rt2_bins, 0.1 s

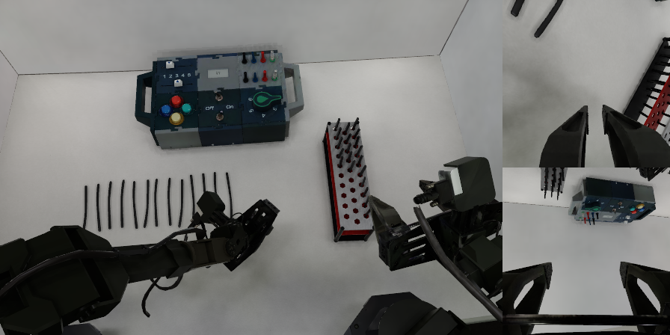R 168 -247 385, 79 22 -57, -23 97 6, 71. L 249 -76 63, 43 -42 -80, 48 -65 59, 13. Camera -31 -39 931, 43 -2 -90, -9 -100 -2

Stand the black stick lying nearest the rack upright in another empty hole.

0 128 128 128 128 128 128 0 130 134 127 138 120 121 204
